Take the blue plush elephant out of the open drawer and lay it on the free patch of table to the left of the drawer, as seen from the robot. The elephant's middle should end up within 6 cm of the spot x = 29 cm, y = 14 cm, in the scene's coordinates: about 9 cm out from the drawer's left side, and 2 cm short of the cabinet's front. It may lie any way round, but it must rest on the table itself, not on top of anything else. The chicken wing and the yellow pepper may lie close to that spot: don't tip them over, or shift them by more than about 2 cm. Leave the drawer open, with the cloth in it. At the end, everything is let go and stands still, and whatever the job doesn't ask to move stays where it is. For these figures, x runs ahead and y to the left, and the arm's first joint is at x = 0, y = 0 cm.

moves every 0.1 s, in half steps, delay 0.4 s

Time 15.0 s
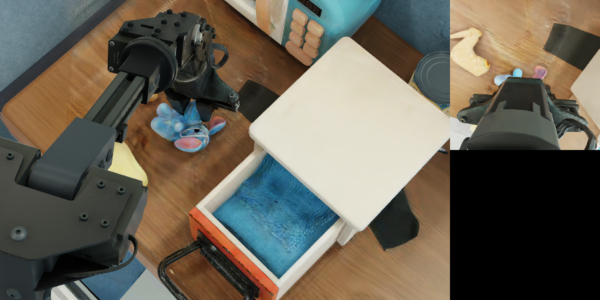C568 R496681333499600499405499531016

R500502500500500500517
R500500500500500500513
hold
hold
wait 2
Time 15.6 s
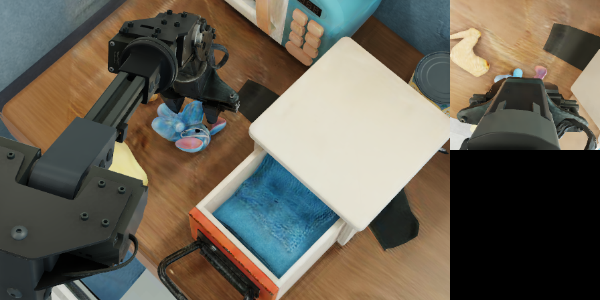C568 R496681333499600499405499532032

R500478500
R499456498
R500424500
R502396506
R503428510506500498500
R500472506
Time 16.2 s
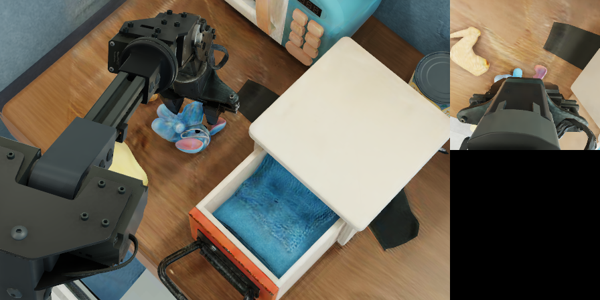C568 R496680332498600497405500532032

R499490503
R498494501
R496494501
R496494501
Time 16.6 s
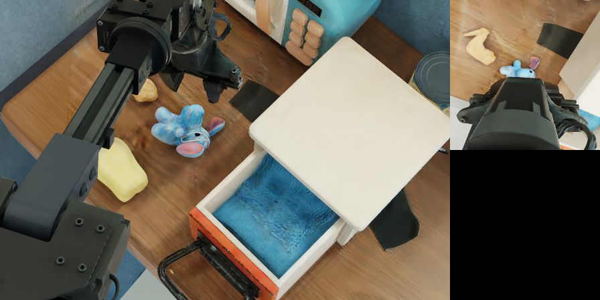C568 R497667333500600499406500533032

R499496503
hold
hold
hold
hold
